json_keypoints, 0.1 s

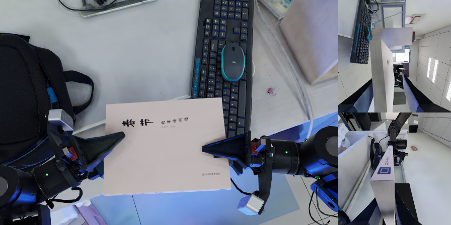R 318 -72 258, 43 90 -3, 3 1 100, 20. L 386 68 263, 15 -99 1, 1 1 100, 57. Camera 234 35 795, 31 -12 -94, -36 -93 0
{"right": {"points": [266.0, -179.8, 260.8, 317.3, -72.0, 237.8, 318.5, -71.4, 277.6]}, "left": {"points": [368.0, 187.1, 261.8, 386.3, 69.0, 301.7, 385.5, 67.9, 224.8]}}

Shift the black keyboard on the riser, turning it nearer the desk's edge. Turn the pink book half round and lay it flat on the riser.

{"right": {"points": [266.3, -180.3, 262.9, 319.5, -72.9, 251.0, 319.9, -72.7, 271.0]}, "left": {"points": [341.1, 213.1, 260.7, 374.4, 97.5, 305.7, 373.5, 97.8, 214.0]}}
